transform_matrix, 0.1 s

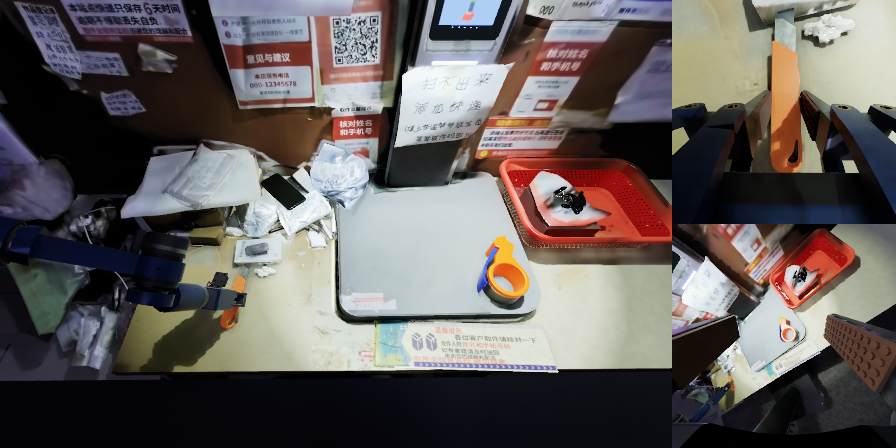R 249 -508 540, 57 -1 -82, -52 -78 -36, 75. L 357 246 22, 41 -7 -91, -16 -99 1, 30. Base. Head 0 53. Camera 23 1 760, 60 -1 -80, -1 -100 0
right matrix: 0.633 -0.520 0.573 0.249 -0.630 -0.777 -0.009 -0.508 0.449 -0.355 -0.820 0.540; gripper: 0.075
left matrix: 0.898 -0.161 0.409 0.357 -0.144 -0.987 -0.073 0.246 0.416 0.007 -0.909 0.022; gripper: 0.030
base: 0.000 0.000 0.000
head: 0.000 0.924

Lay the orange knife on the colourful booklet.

right matrix: 0.633 -0.520 0.573 0.249 -0.630 -0.777 -0.009 -0.508 0.450 -0.355 -0.819 0.540
left matrix: 0.898 -0.163 0.409 0.357 -0.145 -0.987 -0.074 0.246 0.416 0.007 -0.909 0.024; gripper: 0.023
